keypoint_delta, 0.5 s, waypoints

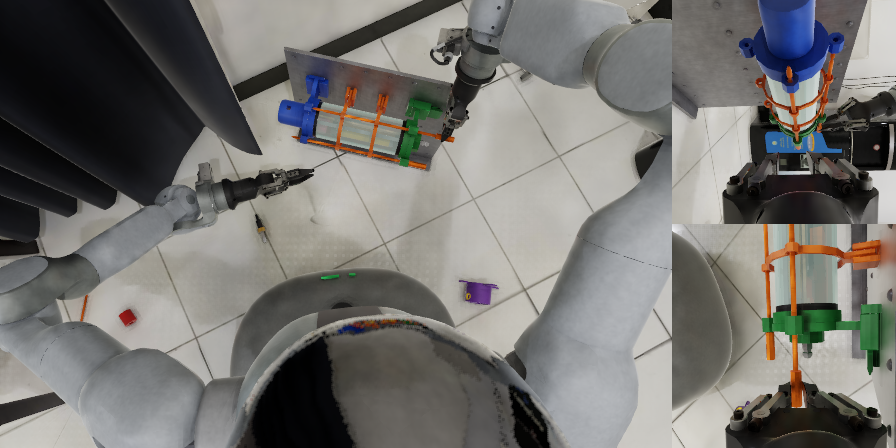R 233 891 359, -9 94 -32, 23 33 91, 12. L -62 949 293, 96 8 28, 8 -100 2, 31. Camera 1268, 0 98 18, 100 0 0

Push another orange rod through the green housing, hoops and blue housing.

R489499503503505511498496489 L500500500500504500500495500
